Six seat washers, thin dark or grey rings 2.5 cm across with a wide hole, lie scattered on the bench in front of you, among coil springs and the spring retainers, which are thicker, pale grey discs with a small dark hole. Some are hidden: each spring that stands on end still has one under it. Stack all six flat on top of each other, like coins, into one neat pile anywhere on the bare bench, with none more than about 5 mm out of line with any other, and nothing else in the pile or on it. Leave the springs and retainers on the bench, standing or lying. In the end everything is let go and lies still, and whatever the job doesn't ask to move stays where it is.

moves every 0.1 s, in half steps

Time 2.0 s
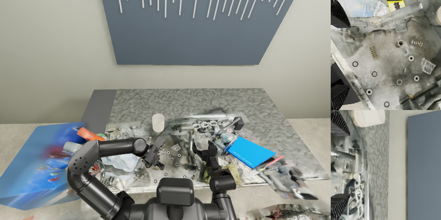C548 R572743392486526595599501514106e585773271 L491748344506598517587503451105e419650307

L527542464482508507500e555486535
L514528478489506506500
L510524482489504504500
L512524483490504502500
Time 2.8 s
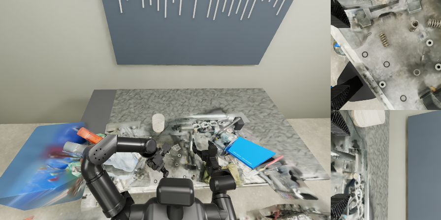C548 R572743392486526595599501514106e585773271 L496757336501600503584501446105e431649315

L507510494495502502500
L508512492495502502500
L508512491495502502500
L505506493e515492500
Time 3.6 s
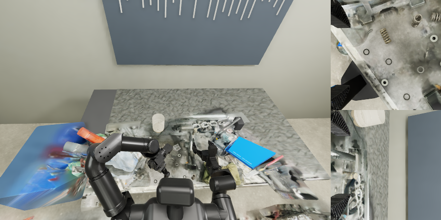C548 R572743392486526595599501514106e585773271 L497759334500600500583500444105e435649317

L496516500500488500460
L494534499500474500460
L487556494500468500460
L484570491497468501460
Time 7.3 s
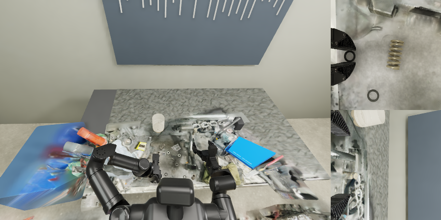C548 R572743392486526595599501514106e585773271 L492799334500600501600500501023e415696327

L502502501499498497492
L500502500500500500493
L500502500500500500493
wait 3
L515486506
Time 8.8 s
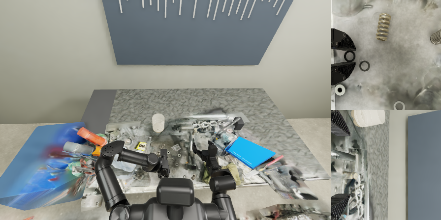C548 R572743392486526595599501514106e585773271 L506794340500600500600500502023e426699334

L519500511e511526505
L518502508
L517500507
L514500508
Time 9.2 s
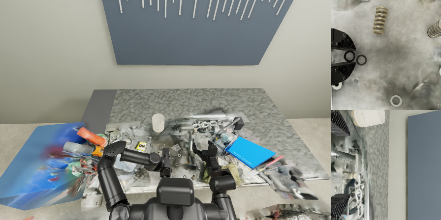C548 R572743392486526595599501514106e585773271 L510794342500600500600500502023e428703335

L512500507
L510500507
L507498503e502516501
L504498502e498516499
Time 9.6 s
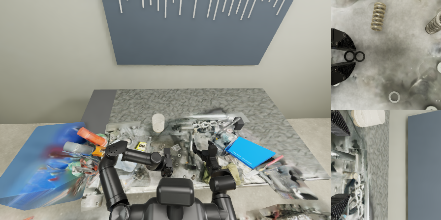C548 R572743392486526595599501514106e585773271 L512794342500600500600500502023e430704336

hold
L498498504
L498498504
L497498503
hold
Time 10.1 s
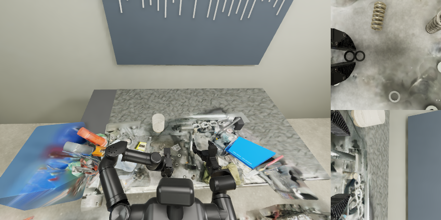C548 R572743392486526595599501514106e585773271 L512794343500600500600500502023e430705335

hold
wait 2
L501506507
L501510513
L500512515
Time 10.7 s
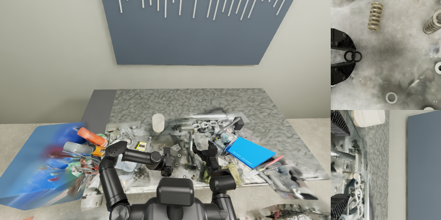C548 R572743392486526595599501514106e585773271 L511795345500600500600500502023e430705335

L502512512
L502512510
L503508508
L503508503
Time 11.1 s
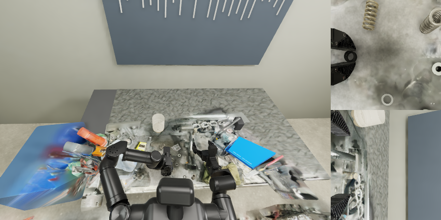C548 R572743392486526595599501514106e585773271 L511797347500600500600500502023e430706336

L503512499e501518498
L501510498e499516497
L501504498
hold
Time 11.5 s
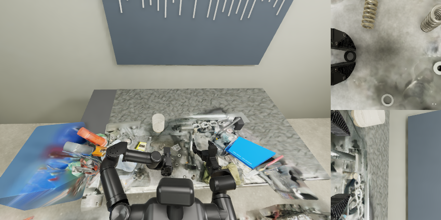C548 R572743392486526595599501514106e585773271 L512798346500600500600500501023e430708335

hold
hold
L500500500500500500519
L500500500500500500519
L507482505500500500515
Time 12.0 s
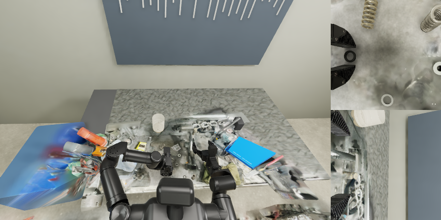C548 R572743392486526595599501514106e585773271 L512798346500600500600500502037e431707336

L512464512500500500506
L533462534
L549474547
L553480549
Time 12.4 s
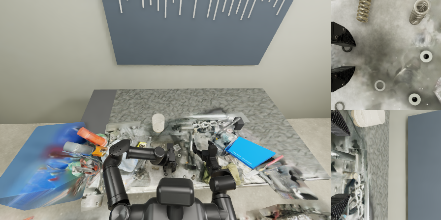C548 R572743392486526595599501514106e585773271 L518792352500600500600500502040e437706338

L550488550
L548496549
L543500542e546520509
L536500533e537524505
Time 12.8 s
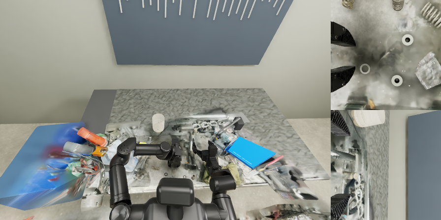C548 R572743392486526595599501514106e585773271 L527791361500600501600500502040e446707340

L524502519
L518506514
L516510513
L517512512
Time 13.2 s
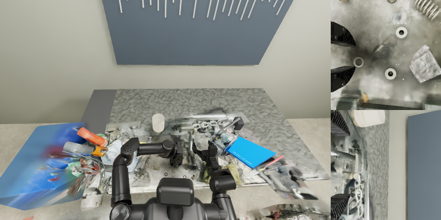C548 R572743392486526595599501514106e585773271 L530793364500600500600500502040e451709341

L513510510e514522497
L510510507e512524498
L513508506
L512506507
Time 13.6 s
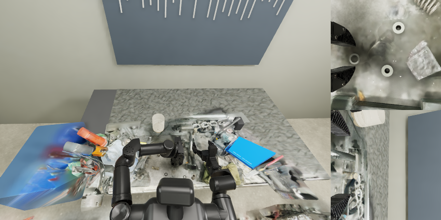C548 R572743392486526595599501514106e585773271 L532794366500600500600500502040e453712341

L511506509
L509504504
L504502500
hold
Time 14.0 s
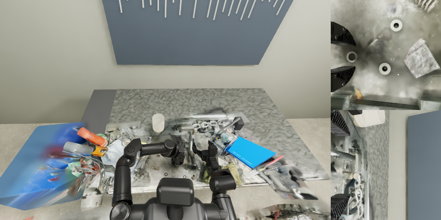C548 R572743392486526595599501514106e585773271 L533795367500600500600500502040e455712341

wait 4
L503508497
L503512497
L502516496
L500510500
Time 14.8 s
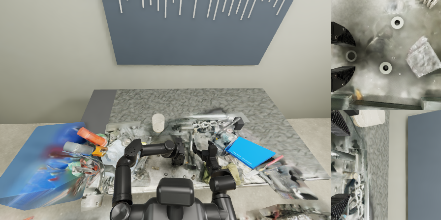C548 R572743392486526595599501514106e585773271 L534797366500600500600500501040e455713340

L500510500
L499510502e500518496
L499510502e500518496
L498506499
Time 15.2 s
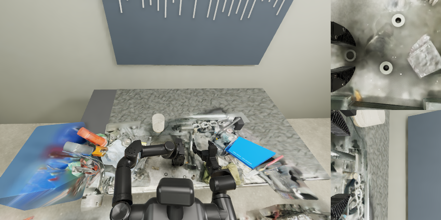C548 R572743392486526595599501514106e585773271 L534799366500600500600500501040e455716340

L497502503500498500475
L497502503500498500475
L497502501500500500480
L497500501500500500491
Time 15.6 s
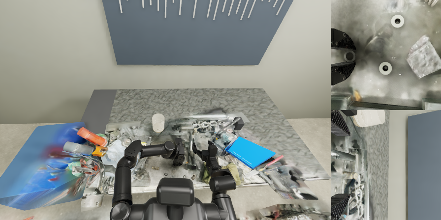C548 R572743392486526595599501514106e585773271 L534799366500600501600500501023e455716340

L497500501500500500493
L497500501500500500493
L492480494500500500493
L483460488
L470452478
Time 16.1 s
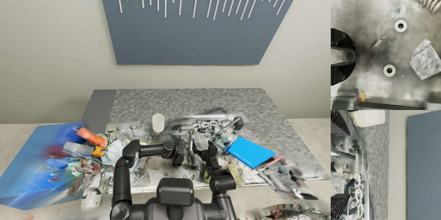C548 R572743392486526595599501514106e585773271 L531795364500600500600500501023e451714340

L458456466
L456464461
L455474459
L453484458e448472490
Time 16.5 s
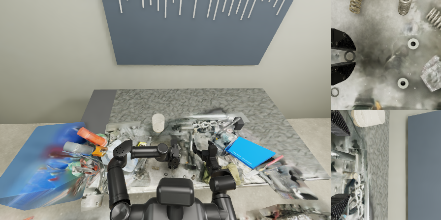C548 R572743392486526595599501514106e585773271 L523789356501600500600499501023e440712338

L458490462e454470491
L465490474
L473496477
L477498482
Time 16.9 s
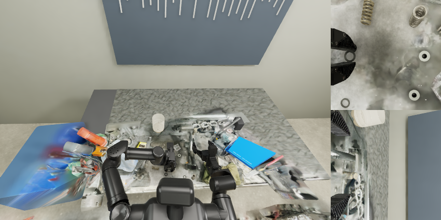C548 R572743392486526595599501514106e585773271 L516788350501600500600499501023e433708336

L480500485
L484500491e488482497
L486500492e490480498
L485498494
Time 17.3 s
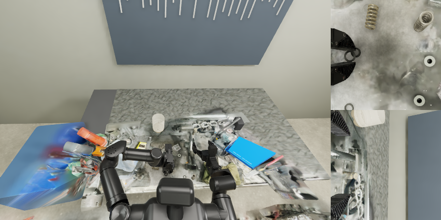C548 R572743392486526595599501514106e585773271 L513788347500600500600500501023e430706335

L486500492
L488500493
L491498496
L496498500
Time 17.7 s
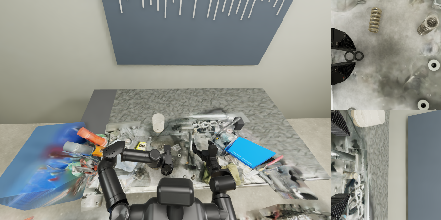C548 R572743392486526595599501514106e585773271 L512789345500600500600500501023e428706335

L498498504
L500498504
L500498504
L498498504
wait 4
L500512500
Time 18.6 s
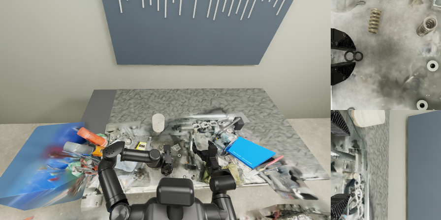C548 R572743392486526595599501514106e585773271 L511789346500600501600500501023e428706334

L502524501
L500528500
L501526498
L502520496
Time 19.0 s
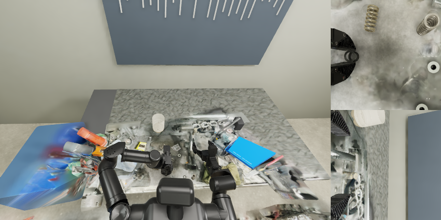C548 R572743392486526595599501514106e585773271 L511793347500600501600499502023e428708334

L502518494
L502518496
L501518498e507498503
L502516496e507496503
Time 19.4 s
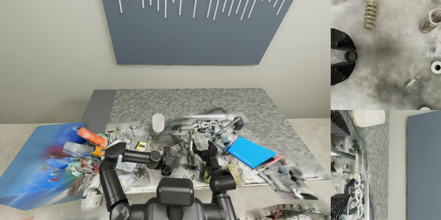C548 R572743392486526595599501514106e585773271 L511796346501600501600499501023e429709335

L499508497
hold
hold
hold
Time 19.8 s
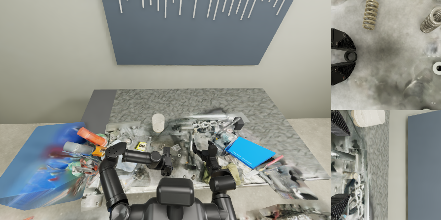C548 R572743392486526595599501514106e585773271 L511797346500600501600500501023e429708335

L502500501500500500519
L502500501500500500519
L502500501500500500515
L500500500500500500506
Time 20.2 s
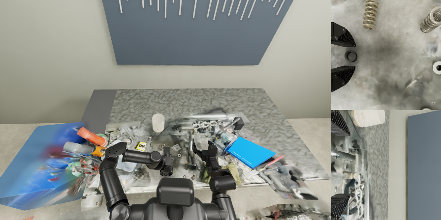C548 R572743392486526595599501514106e585773271 L511797346500600501600500501039e429708335

hold
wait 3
L497478507
L493454517
L480438550
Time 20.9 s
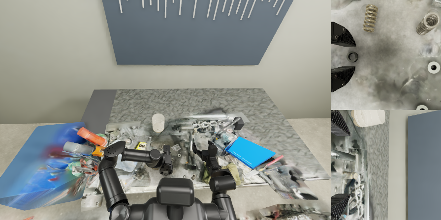C548 R572743392486526595599501514106e585773271 L511792348500600500600500501040e429706335

L469438576
L465454585
L468472578
L470482570
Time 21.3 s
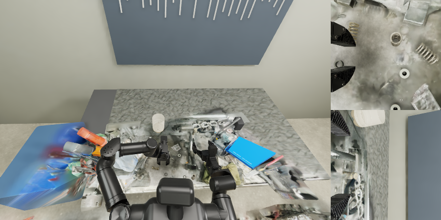C548 R572743392486526595599501514106e585773271 L504784363500600500600500501040e427701334

L472488571
L475492568
L477496558
L484498543
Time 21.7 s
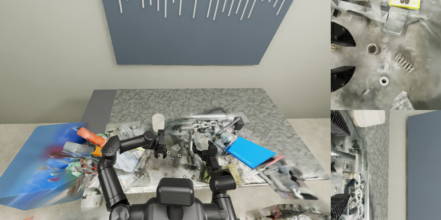C548 R572743392486526595599501514106e585773271 L499783375500600501600500501040e429700335

L488500534
L489502530
L491502526
L491504520
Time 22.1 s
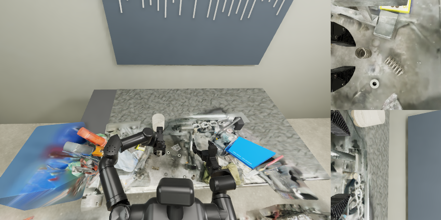C548 R572743392486526595599501514106e585773271 L497782381500600501600499501040e431700336

L494504515
L493506512
L493506510
L493506510
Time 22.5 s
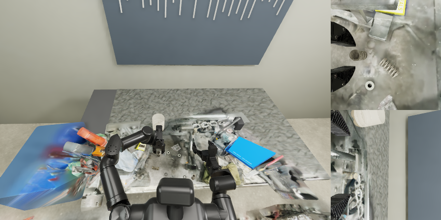C548 R572743392486526595599501514106e585773271 L496783384501600501600499502040e432700337

L495506511
L498506506
L498504499
L500504496
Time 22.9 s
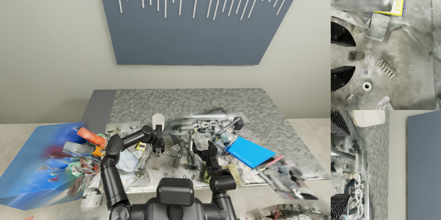C548 R572743392486526595599501514106e585773271 L496783386500600501600500502040e433700337

L500504496
L500504496
L500504496
L499502497
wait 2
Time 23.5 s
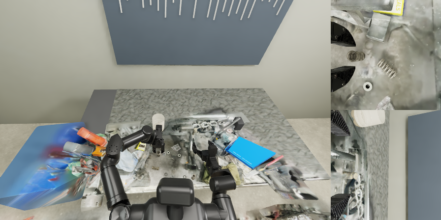C548 R572743392486526595599501514106e585773271 L496783386500600501600500501040e433700337

hold
L500510500
L500518500
L500522500
L501520503
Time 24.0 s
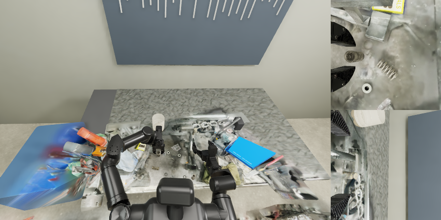C548 R572743392486526595599501514106e585773271 L496786385500600501600500501040e434702337

L501516503
L502516501
L500516500
L500516500
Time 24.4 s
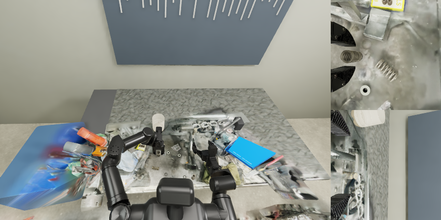C548 R572743392486526595599501514106e585773271 L496790385500600501600500501040e434703337

L501510503
L501504503500498500475e503516499
L501500503500498500475e501514498
L502500501498498499480
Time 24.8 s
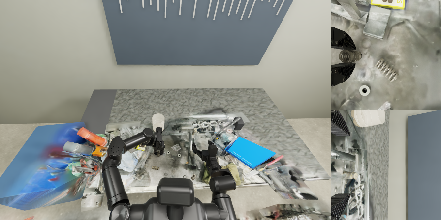C548 R572743392486526595599501514106e585773271 L496791385500600500600500501026e434705337

L498498504500498500490
L499498502500500500490
L500498500500500500490
hold
L501488483
L500480470
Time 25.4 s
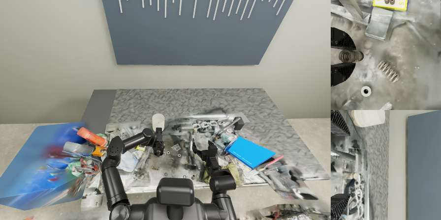C548 R572743392486526595599501514106e585773271 L496790383500600500600500502026e433705337

L501478468
L500492474
L501504478
L499510482
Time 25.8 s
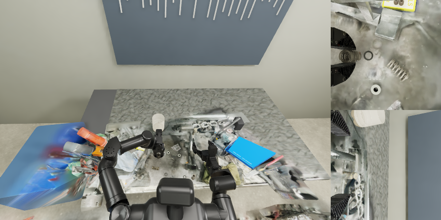C548 R572743392486526595599501514106e585773271 L496788378500600500600500502026e429704335

L499512482
L500512485
L500510485
L500510485
